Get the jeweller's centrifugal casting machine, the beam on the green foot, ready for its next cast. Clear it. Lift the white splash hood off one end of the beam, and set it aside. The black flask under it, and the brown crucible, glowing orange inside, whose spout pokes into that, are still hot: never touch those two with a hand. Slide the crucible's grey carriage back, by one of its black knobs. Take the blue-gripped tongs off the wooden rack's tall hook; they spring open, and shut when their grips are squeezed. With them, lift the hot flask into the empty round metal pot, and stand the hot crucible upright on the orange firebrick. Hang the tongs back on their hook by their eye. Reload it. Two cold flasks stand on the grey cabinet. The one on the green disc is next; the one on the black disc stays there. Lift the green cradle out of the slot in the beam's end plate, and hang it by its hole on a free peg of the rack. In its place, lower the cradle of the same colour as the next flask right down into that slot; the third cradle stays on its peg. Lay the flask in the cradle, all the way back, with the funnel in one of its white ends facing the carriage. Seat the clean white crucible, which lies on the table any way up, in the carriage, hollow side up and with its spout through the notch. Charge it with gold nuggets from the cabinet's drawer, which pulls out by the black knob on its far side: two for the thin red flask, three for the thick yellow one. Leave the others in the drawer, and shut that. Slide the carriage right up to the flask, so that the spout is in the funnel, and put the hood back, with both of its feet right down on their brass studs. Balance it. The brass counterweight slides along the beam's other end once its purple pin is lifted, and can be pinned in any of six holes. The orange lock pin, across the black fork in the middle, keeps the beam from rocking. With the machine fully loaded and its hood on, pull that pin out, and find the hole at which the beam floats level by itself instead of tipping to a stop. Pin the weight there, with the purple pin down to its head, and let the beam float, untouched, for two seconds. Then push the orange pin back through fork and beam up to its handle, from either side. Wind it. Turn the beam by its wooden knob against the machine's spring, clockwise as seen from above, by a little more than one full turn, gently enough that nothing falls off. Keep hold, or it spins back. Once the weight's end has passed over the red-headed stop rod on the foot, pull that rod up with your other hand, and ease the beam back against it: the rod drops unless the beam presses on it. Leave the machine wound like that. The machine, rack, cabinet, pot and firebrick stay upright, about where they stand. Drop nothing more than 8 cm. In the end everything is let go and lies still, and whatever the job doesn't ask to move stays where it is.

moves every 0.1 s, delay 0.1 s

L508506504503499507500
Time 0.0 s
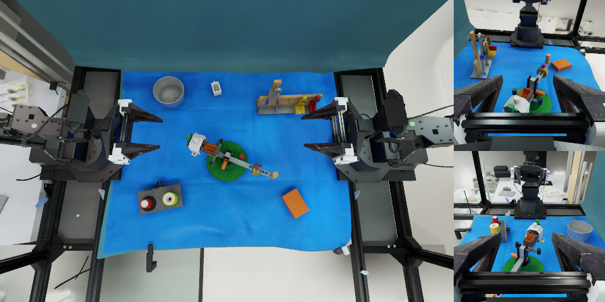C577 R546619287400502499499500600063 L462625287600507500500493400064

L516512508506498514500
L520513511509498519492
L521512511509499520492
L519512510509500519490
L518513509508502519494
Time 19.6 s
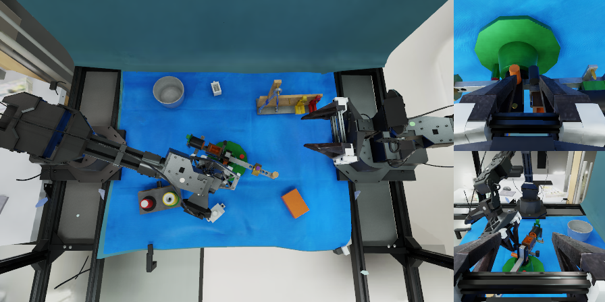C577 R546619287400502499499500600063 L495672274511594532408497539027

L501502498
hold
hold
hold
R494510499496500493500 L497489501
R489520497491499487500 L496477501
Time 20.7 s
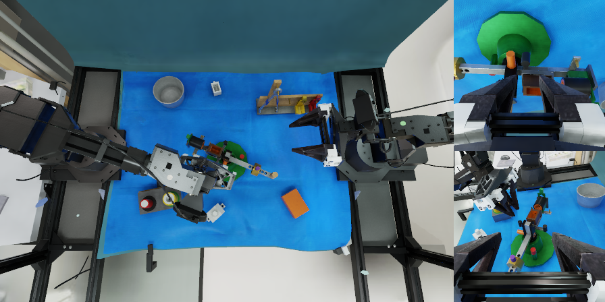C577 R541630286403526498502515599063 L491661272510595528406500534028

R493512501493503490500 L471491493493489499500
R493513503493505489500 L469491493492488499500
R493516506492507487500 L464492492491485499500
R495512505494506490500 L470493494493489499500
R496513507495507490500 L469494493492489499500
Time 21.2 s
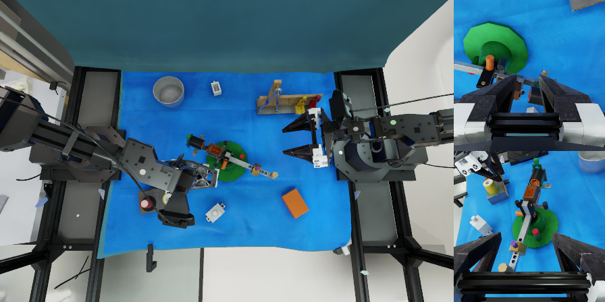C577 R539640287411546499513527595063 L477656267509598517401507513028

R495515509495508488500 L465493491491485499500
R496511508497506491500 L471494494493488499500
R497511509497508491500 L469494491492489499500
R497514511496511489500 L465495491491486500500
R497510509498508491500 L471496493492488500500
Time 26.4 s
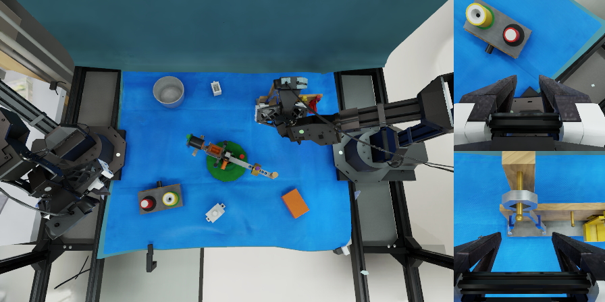C577 R541668328496574567600502504063 L423643248523594476425501434028

R499504507
R499505506
R499506506
R499507507
R499507508
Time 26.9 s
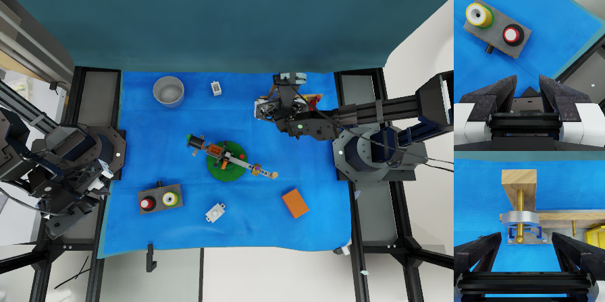C577 R541668331495574567600502504063 L423643248523594476425501434028

R499505505
R500504502
R500504501
R499504500
R500504500
R500504500
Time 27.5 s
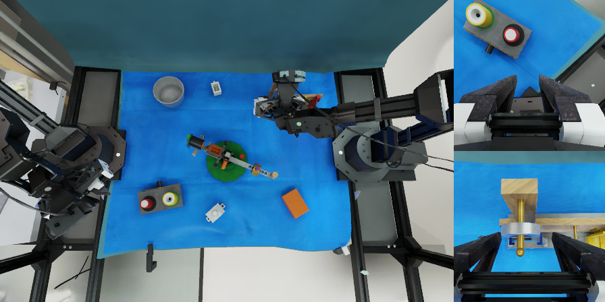C577 R541669332496574567600502505063 L423643248523594476425501434028

R500503500
R500503500
hold
hold
hold
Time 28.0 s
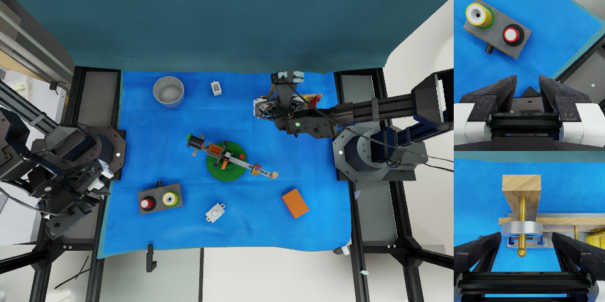C577 R540670332496574567600501505063 L423643248523594476425501434028

hold
R500500500500501500460
R501499500500501500460
R501500500500500500462
R501500500500500500480
R500500499500500500490
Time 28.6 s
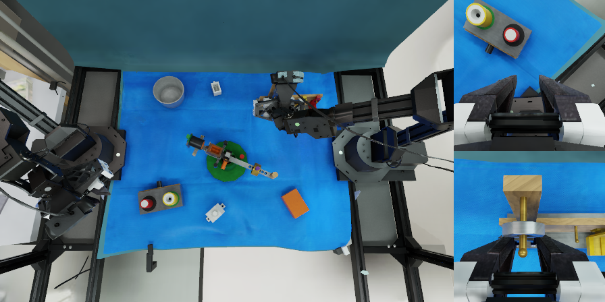C577 R540670332496574567600501505020 L423643248523594476425501434028

R500500500500500500492
R500500500500501500492
R500500500500500500492
R501497498
R500494497
R501496493
R500495490
R500496488
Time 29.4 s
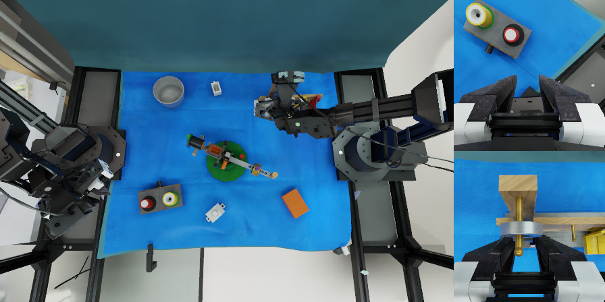C577 R541670331498574567600499504020 L423643248523594476425501434028

R499497488
R500497490
R501498490
R501498489
R501498490
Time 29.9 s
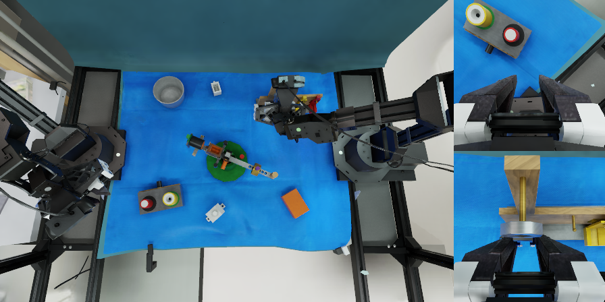C577 R541669328497574567600500505020 L423643248523594476425501434028

R502499493
R501499496
R502499498
R502499498
R502499498
R502499498
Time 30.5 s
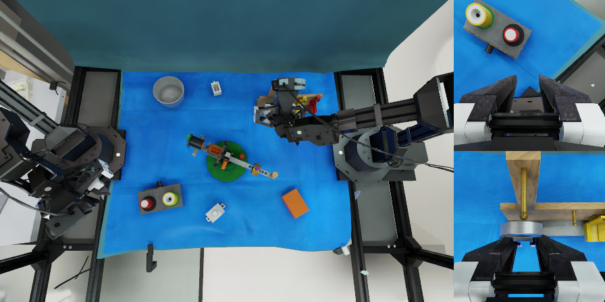C577 R541669326497574567600500505020 L423643248523594476425501434028

R501500498
hold
hold
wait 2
R496493488500498499490
R493487476500496499490
